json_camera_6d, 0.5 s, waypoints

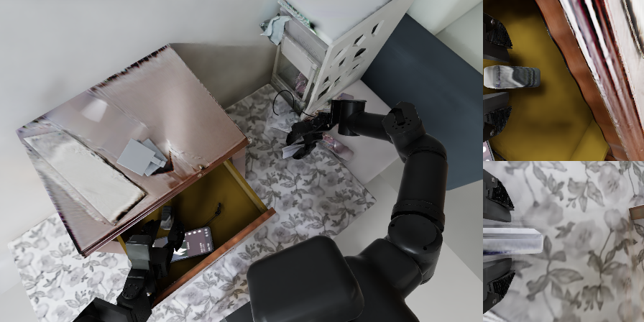R 217 -47 1217, -44 45 77, -36 -88 31, 47. L -213 178 798, 3 -51 86, 100 4 -2, 39. Camera 1167, 0 -33 -94
{"right": {"position": [0.217, -0.047, 1.217], "rotation": [-0.824, 0.139, -0.549, -0.357, -0.880, 0.314], "gripper": 0.047}, "left": {"position": [-0.213, 0.178, 0.798], "rotation": [0.027, -0.859, -0.511, 0.999, 0.040, -0.015], "gripper": 0.039}}

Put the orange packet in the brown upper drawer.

{"right": {"position": [0.217, -0.047, 1.217], "rotation": [-0.824, 0.139, -0.549, -0.357, -0.880, 0.313], "gripper": 0.048}, "left": {"position": [-0.190, 0.171, 0.708], "rotation": [0.040, -0.860, -0.508, 0.998, 0.062, -0.028], "gripper": 0.040}}
